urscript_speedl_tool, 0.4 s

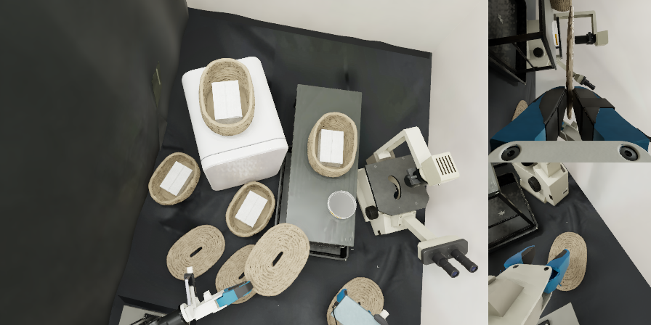R 363 1117 -159, 45 77 46, 77 -7 -64, 73. L 17 1021 -91, 89 -4 46, 0 -100 -9, 6. Camera 1232, 0 96 28, 100 0 0

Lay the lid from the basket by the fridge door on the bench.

speedl(in_tool([0.000, 0.000, 0.000, 0.00, 0.00, 0.00]), a=5) # right
rq_move(115) # right
speedl(in_tool([-0.140, -0.023, 0.025, 0.17, -0.26, -0.01]), a=5) # left
rq_move(253) # left
